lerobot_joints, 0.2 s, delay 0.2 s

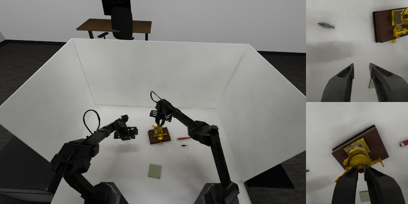R joints 32 40 -28 -1 78 52, 447 -12 136, -3 0 -100, -33 -94 1, 11. L joints -8 1 38 -28 41 10, 332 178 144, 18 -34 -92, 0 -94 35, 27. Camera -114 69 943, 70 -3 -72, -1 -100 3
{"right_j1.pos": 31.9, "right_j2.pos": 40.4, "right_j3.pos": -27.5, "right_j4.pos": -0.9, "right_j5.pos": 78.3, "right_j6.pos": 52.1, "right_grip.pos": 15, "left_j1.pos": -8.3, "left_j2.pos": 0.6, "left_j3.pos": 37.7, "left_j4.pos": -28.4, "left_j5.pos": 40.7, "left_j6.pos": 9.9, "left_grip.pos": 39}

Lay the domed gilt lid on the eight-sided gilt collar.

{"right_j1.pos": 32.2, "right_j2.pos": 40.4, "right_j3.pos": -27.6, "right_j4.pos": -1.2, "right_j5.pos": 77.8, "right_j6.pos": 52.5, "right_grip.pos": 0, "left_j1.pos": -8.3, "left_j2.pos": 0.6, "left_j3.pos": 37.7, "left_j4.pos": -28.4, "left_j5.pos": 40.7, "left_j6.pos": 9.9, "left_grip.pos": 38}
